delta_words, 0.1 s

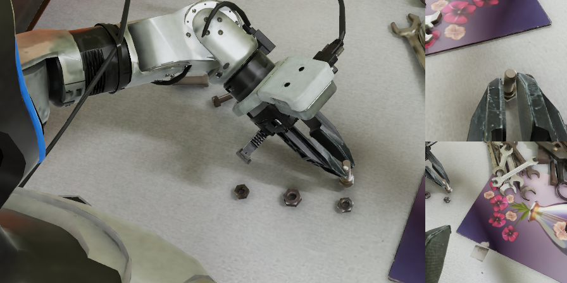R 136 508 190, -4 58 81, 100 2 3, 82. L 6 664 351, 64 53 -56, -66 0 -75, 7. Camera 701, -15 85 50, 98 17 0

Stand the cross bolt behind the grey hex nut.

R right 0 L right 2 down 6 away 3 tipnear 1 ccw 1 tipright 1 close 7
